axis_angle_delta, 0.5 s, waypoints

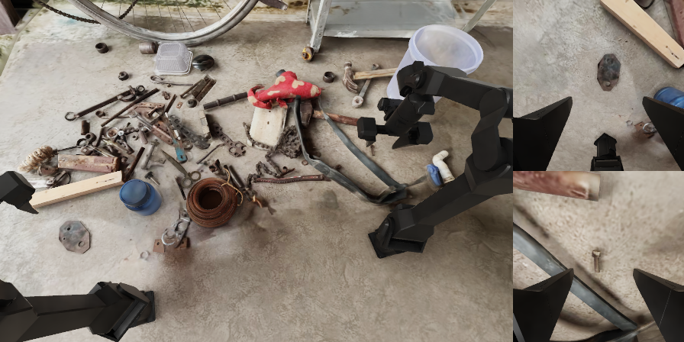R 259 -412 42, -3 0 -100, -34 -94 0, 73. L 202 487 166, -2 -1 -100, 62 -79 0, 86. Camera -11 38 653, 41 -11 -91, -24 -97 0

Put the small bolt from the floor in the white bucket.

right position: 0.3 0.6 -1.5; rotation: 0.44 -0.27 0.85 1.2; gripper: 2.7
left position: 0.0 0.0 0.0; gripper: 8.6
